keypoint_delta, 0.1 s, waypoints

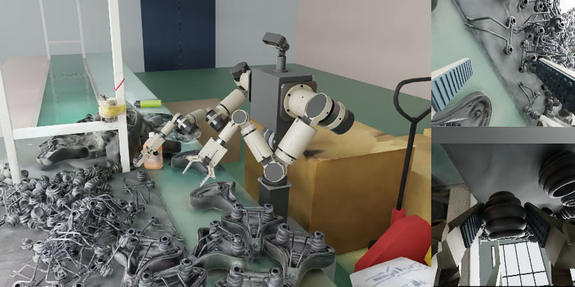R -404 799 1893, -65 69 -31, 32 -12 -94, 50. L -94 671 1420, -60 78 -15, -80 -58 19, 75. Camera 884, 0 34 94, 100 0 0

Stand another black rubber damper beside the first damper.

R499500500514496463488506539 L503512505501505500512507511
